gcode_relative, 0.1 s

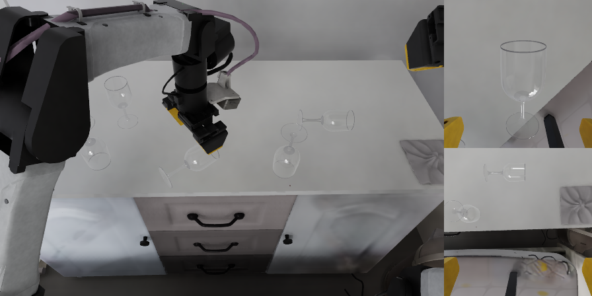R 272 -330 348, 45 0 -89, -3 -100 -2, 94. L 357 38 114, 0 0 -100, -81 -59 -1, 90. Camera -80 -5 602, 63 -2 -78, -2 -100 1

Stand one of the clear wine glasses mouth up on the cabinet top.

T2 G91 G1 X1.2 Y-2.9 Z-12.7 A0.0 B0.0 C0.0 S89.6
